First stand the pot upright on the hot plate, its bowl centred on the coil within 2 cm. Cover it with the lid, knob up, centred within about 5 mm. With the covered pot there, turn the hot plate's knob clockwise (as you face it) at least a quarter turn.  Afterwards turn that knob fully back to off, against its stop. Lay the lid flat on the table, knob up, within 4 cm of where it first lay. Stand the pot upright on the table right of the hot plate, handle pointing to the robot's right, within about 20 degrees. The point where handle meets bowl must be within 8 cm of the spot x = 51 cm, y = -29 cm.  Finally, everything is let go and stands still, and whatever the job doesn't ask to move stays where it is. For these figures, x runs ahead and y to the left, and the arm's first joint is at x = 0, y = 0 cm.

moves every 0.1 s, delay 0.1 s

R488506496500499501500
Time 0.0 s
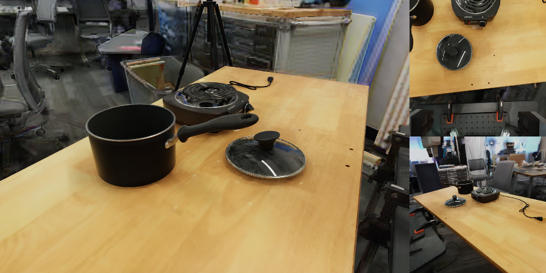C529 R569503382499600499560502580079e662418316

R477512493501498501500
R458522487501496502500
R448526485502495502500
R441528484502495503500
R442528484502495503500
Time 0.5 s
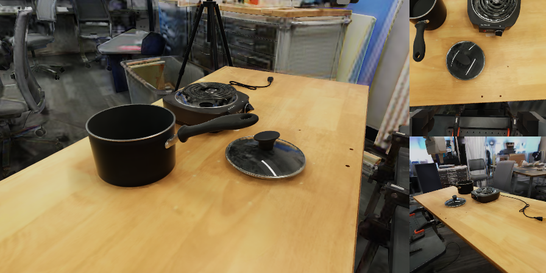C529 R551512376496600501554501584078e650414324

R443528484501494503500
R442528483501494502500
R441528484502495502500
R441528485502495503500
R443528485502495503500
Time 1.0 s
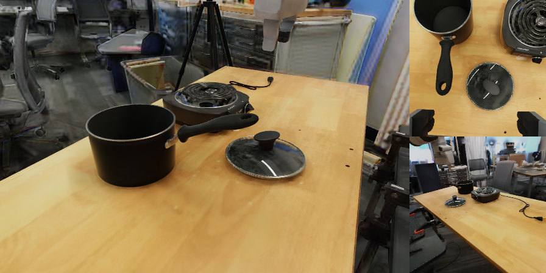C529 R522527366491600503544501590078e622413337

R442528484502495503500
R448533487503495503500
R454539490502494503500
R473537497502496502500
R485529501501498501500
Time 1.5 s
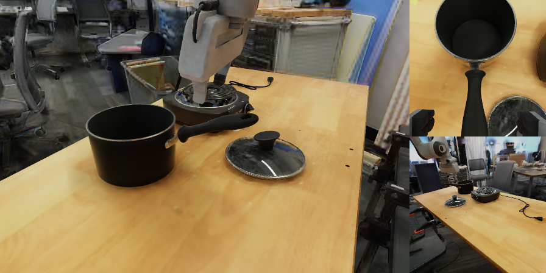C529 R496544359485599504534501594078e597423347

R496511502
R498501500
R499498501
hold
hold
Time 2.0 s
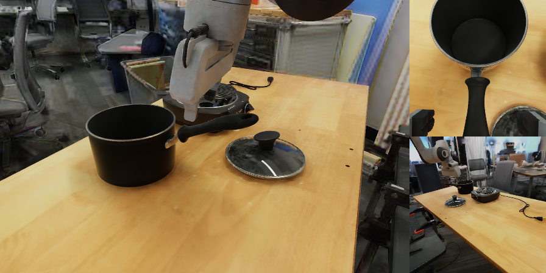C529 R494549359485599505533500594078e590427349

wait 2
R498513501500500500494
R495525502500500500494
R491536502500500501488
R490538503
R493526502501500501492
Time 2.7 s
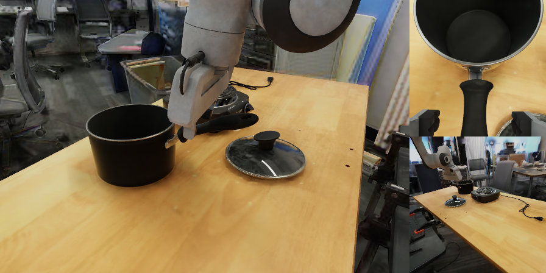C529 R493560360485599505533500594062e585432350

R495516501
R497504501500500500460
R498500501500500500460
R499500501500500500460
R500500499500500500474
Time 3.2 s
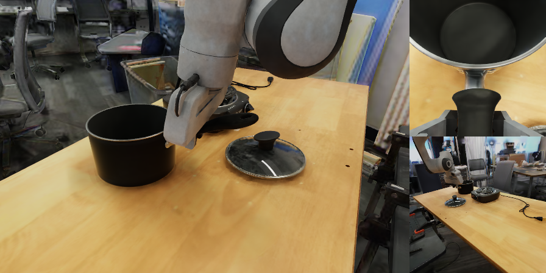C529 R491566360485599506533500594027e580436351

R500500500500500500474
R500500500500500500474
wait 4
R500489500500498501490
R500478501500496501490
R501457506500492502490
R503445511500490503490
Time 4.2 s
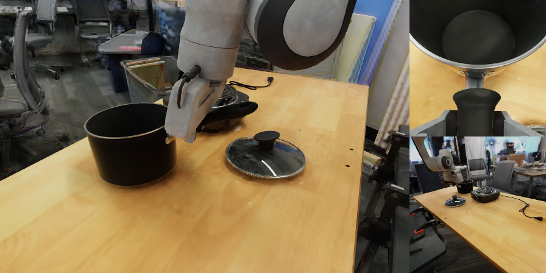C529 R491560360483598505528499596027e582434351

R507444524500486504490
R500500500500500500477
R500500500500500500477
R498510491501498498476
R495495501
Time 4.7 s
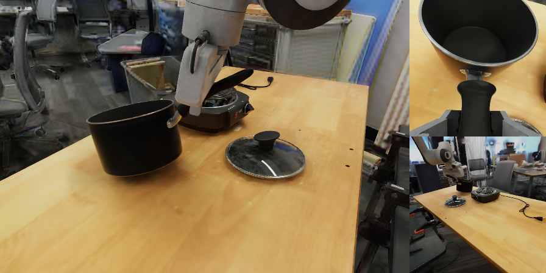C529 R492552363483598505520499598025e589428352

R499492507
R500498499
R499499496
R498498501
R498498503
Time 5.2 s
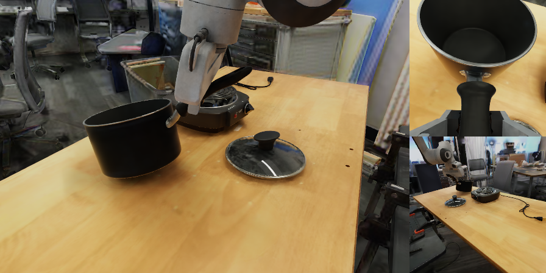C529 R492551363483598504519499598025e589428352

R498498502
R499498502
R499498502
R499498502
R499499501
R499499501
R499495502502498503490
R500491504503497505490
R502485506505495507490
R503482507507494509490
R502480507507493510490
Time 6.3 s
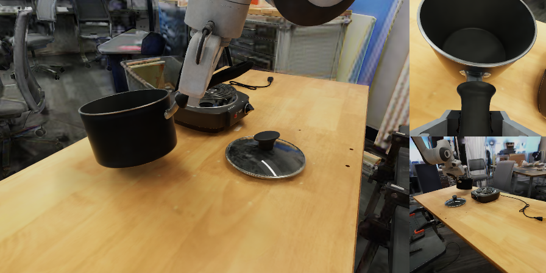C529 R491547365475596508514495599025e592427351

R503482507507494510490
R503486506505495508490
R501489505504497506490
R501495502502499503490
R499497501
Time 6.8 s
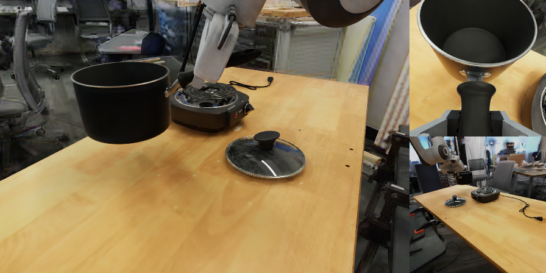C529 R492540368461591514506488599025e596423349

hold
hold
R500498502
R500498502
hold
hold
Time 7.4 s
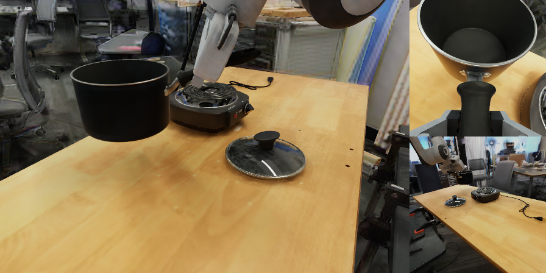C529 R492540368460591514506487599025e596423348

hold
hold
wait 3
R502497508500497499490
R504494516499495499490
R509489531499492499490
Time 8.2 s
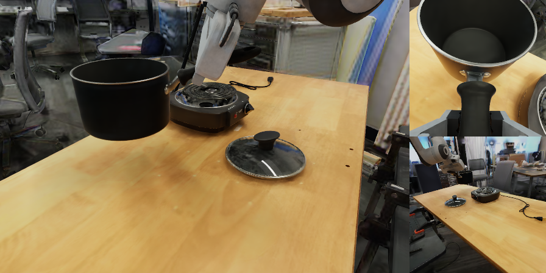C529 R492539370460591513503487599025e597423350

R511487538499489500490
R514488545499486500490
R514490549498483500490
R514494552498482499490
R511497552498482500490
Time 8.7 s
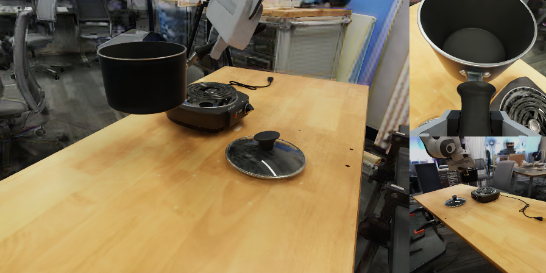C529 R500533393459591504480487597025e607422363

R511499552498482501490
R511500550498482501490
R512499551498482500490
R511498552498482500490
R511498551498482500490
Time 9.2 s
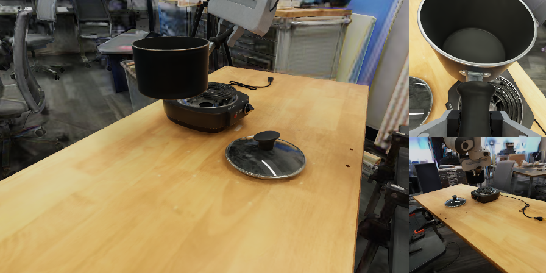C529 R507533422461591490449487585025e618430382

R511499551498482501490
R512499552498482501490
R511499552498482500490
R509508545498484500490
R506518537498485500490
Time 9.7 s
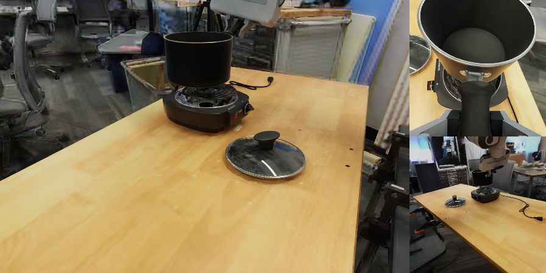C529 R515533450466591478425488565025e623442397

R501523519498490500490
R499521508498495500490
R497511498499497501490
R498507497
R498504499
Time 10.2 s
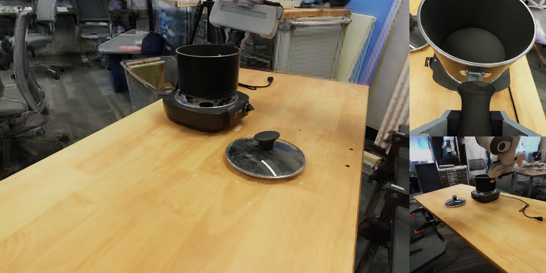C529 R517542458469591473417488555025e621452404

R498502499
R498502498
R498502498
R498502498
R498502498
R498502498
R498502498
R499501498
R499501498
hold
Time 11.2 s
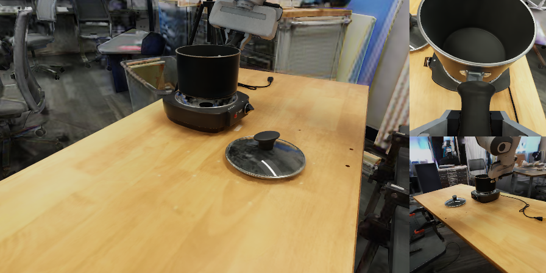C529 R516543458469591472417488555025e621452404

hold
R500501499500499500518
R500501499500499500518
R500500499500500500517
hold
R503486502500500499518
R504474503500500499519
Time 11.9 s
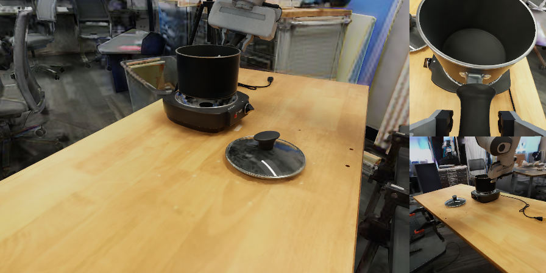C529 R516542457469591472417488554045e621451403

R507465487501503497530
R509468470502506496517
R510486447504509494511
R510498438504511493500
R511505434504511492500
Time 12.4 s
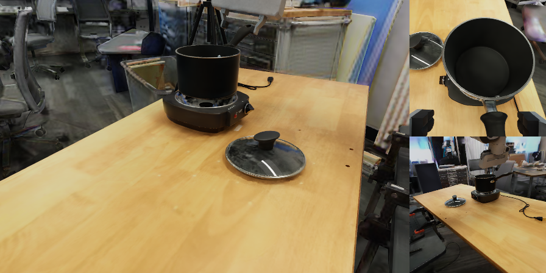C529 R518530443473593477422492562078e623437392

R511503436504511493500
R511502438505511493500
R511504437505511492500
R510511438504511492500
R510515440504512492500
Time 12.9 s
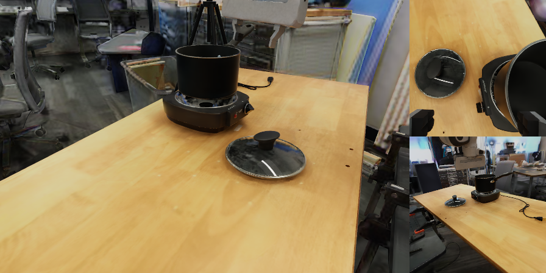C529 R523533409483598488435498576078e620421370

R510526444504512492500
R509532446505511492500
R507540456505511493500
R507545464505511493500
R504540483503508495500
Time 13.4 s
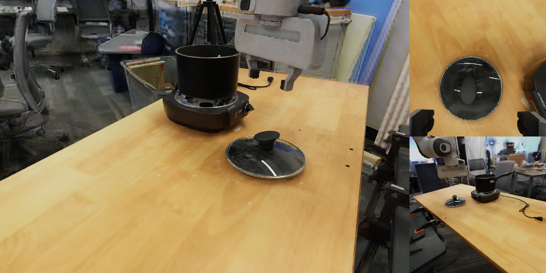C529 R527548380496600496452501588078e613419360

R501531496503505496500
R500513506502503498500
R500503503
R501498501
R502498502
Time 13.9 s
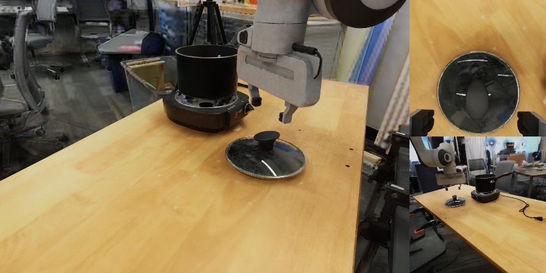C529 R527558377500600499458501591078e606424366

R502499501
R502499501
R502499501
R502499502
R502499502
R502499502
R502499501
R502499501
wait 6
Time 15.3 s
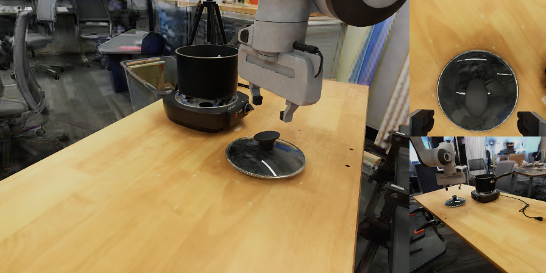C529 R528558377501600499458501591078e606424366

R500512500500500500493
R500524500500500500493
R499537500500500501493
R498540502
R498528503501500501492
R497517501
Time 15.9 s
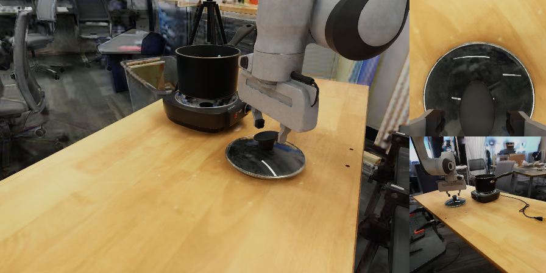C529 R529572377500600498458502591058e599431372

R498505501501500500460
R499503500501500500460
R499502501501500500460
R499502501501500500465
R500502501500500500465
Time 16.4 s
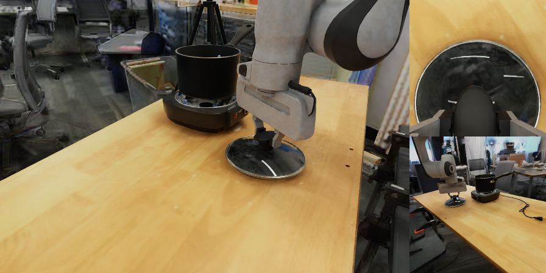C529 R528574377500600499457501590036e597433373

R500502501500500500465
R500502501
R500502501
R500502501
R500502501
R500502501
R500502501
R500502501
R500502501
R500491501
R500479501
R500457501
R500443499
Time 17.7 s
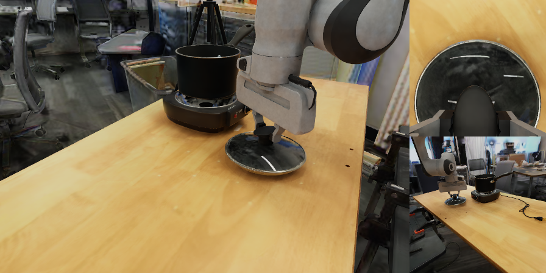C529 R528567378500600499457500590036e602428368

R501435498500503499490
R501435498500506500490
R499435503500510500490
R497436506500514500490
R488445522499516499490
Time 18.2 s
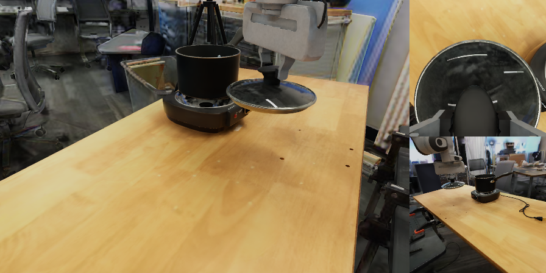C529 R527537378500600501469499595036e615416350

R480454535499517500490
R473475551499516500490
R470488555499514500490
R467497554500513499490
R467496555500513499490
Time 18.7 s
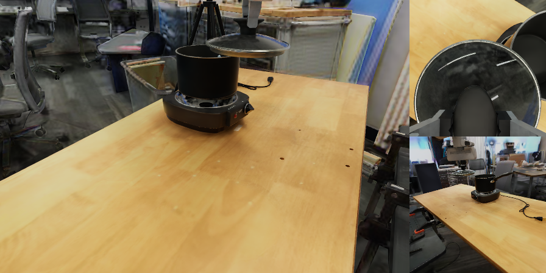C529 R516521400499600499498501600036e614418356

R467495555501513499490
R467496555501513499490
R472501548501512499490
R475506540500511499490
R485510520500508499490
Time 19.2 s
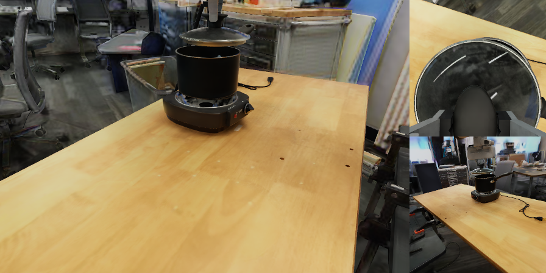C529 R501522427500600499521501598036e604431377

R493513507501505499490
R499506499
hold
R499496500
R499497499
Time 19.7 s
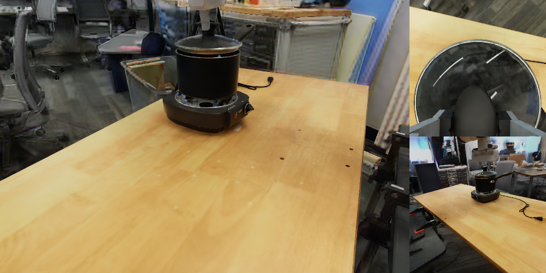C529 R498526431500600500527500596036e600436381

R500497499
R499497499
R499497499
R499497499
R499497499
R499497499
R500498500
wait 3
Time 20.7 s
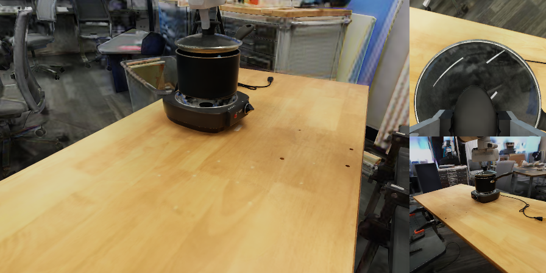C529 R498526431501600500528500596036e599436380

R499505499
R499511499
R499514500
R499513501
R500508501
R500506500
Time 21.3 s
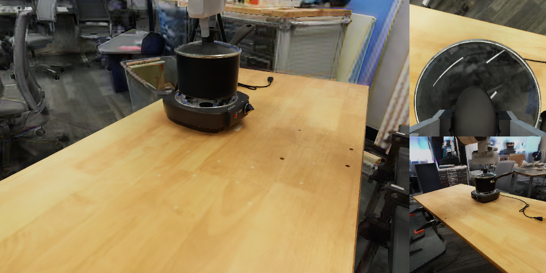C529 R498530431501600500527500596036e599437381

R500506500
R500506500
R500506500
R500506500
R500506500
R500506500
R500505500
R500505500
R500505500500500500514
R500505500500500500512
R500505500500500500512
R500503500500500500505
R507491497500500500508
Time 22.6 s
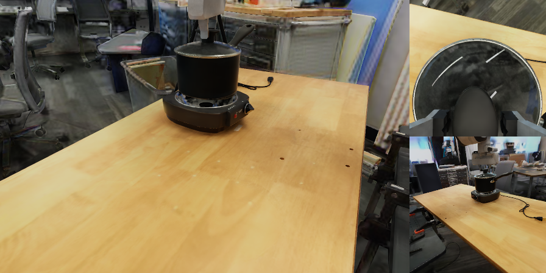C529 R498531431501600499527500596047e599437381

R515481494500500500508
R534481478503504502507
R548491465505507503500
R555512457507509504500
R552522460507511505500
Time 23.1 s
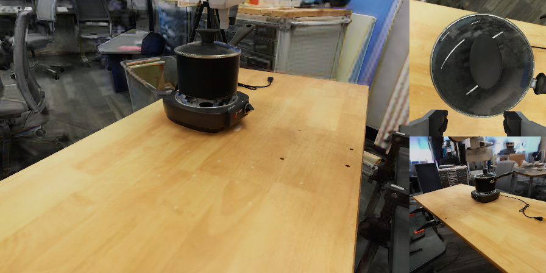C529 R512525422498600505534496594052e607426371

R538541474508511505500
R528556485509512505500
R510566499508510504500
R500566507507508504500
R495548512506507502500
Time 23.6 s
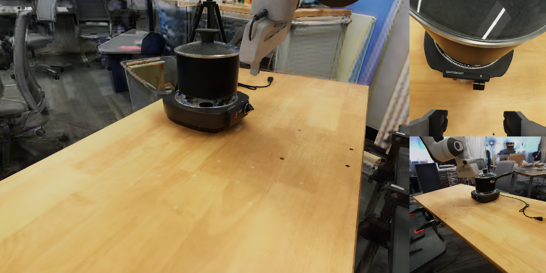C529 R528549412493598519553487584052e609422365

R495533508504505502500
R497512503502502501500
R500503501
hold
hold
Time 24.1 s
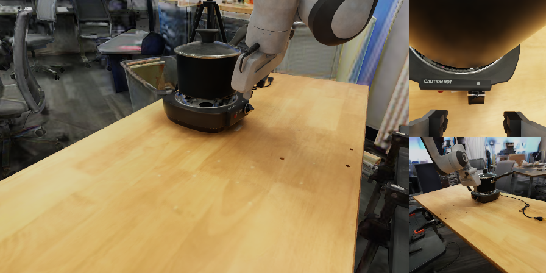C529 R526561415492597524558485580052e601430372

hold
R501501499
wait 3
R499511502
R499522505
R497533508500500500495
